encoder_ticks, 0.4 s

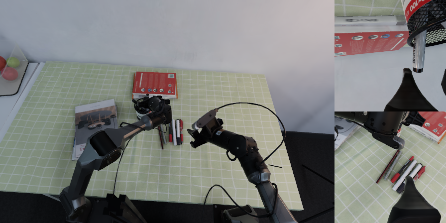R joints 16 60 -51 36 40 -51, 271 -126 255, 56 53 -64, 71 -70 4, 40. L joints -45 124 -102 62 65 95, 472 75 146, 73 39 -56, -34 92 20, 35. Camera -98 -43 910, 55 3 -83, 8 -100 2
2234,2725,1472,2456,2507,1467,40,1535,3463,891,2750,2786,3132,35

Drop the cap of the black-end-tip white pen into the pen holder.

2234,2725,1473,2456,2507,1467,40,1535,3466,899,2760,2787,3127,36
